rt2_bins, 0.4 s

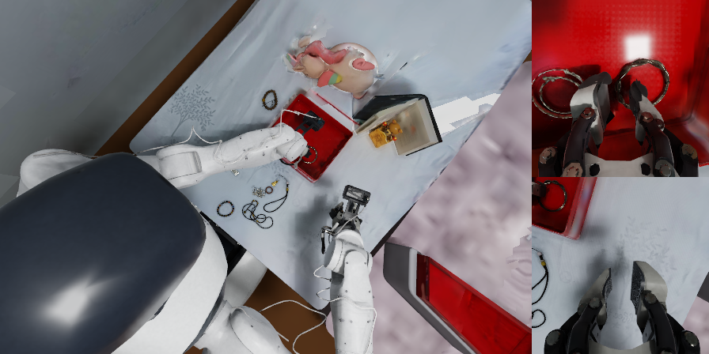R 408 -291 152, 58 21 -79, 34 -94 0, 22. L 502 -64 20, 31 -16 -94, -6 -99 15, 19. Camera 226 -116 1102, 10 8 -99, 64 -77 0

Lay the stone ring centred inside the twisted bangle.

0 111 165 115 127 133 103 187 123 156 159 127 124 128 214
